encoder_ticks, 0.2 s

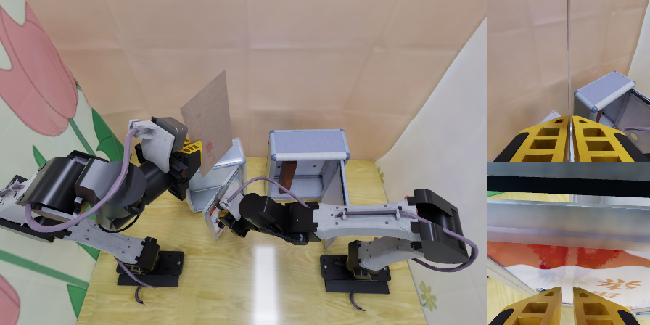R joints 80 78 47 -3 13 8, 107 78 177, 36 76 -54, 90 -43 1, 7. L joints -99 59 96 -64 -62 -25, 116 106 476, 80 -56 -22, -57 -82 0, 1. Camera -163 1 873, 53 3 -85, 3 -100 -2
2958,2936,2584,2010,2198,2139,7,918,2724,3140,1320,1346,1767,1

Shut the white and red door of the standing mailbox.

2972,3006,2638,2045,2306,2199,7,917,2724,3135,1322,1343,1764,0
